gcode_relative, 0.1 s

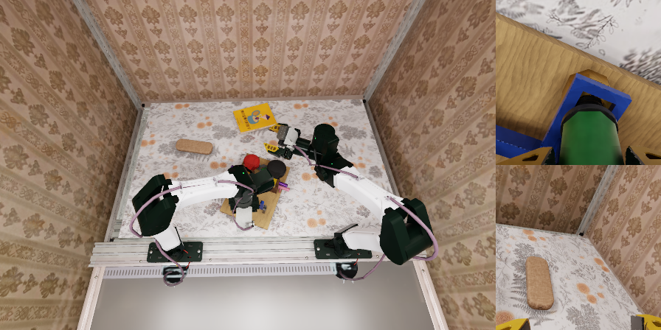R 308 -45 293, 44 89 -9, 83 -37 42, 47. L 135 47 86, 1 1 -100, -6 100 1, 32. Camera -169 16 958, 49 2 -87, -1 -100 -3

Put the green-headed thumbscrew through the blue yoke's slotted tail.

T1 G91 G1 X0.0 Y0.0 Z0.0 A0.0 B0.0 C0.0 S47.6
T2 G91 G1 X-0.3 Y-0.1 Z0.4 A-0.2 B-0.1 C0.0 S41.9
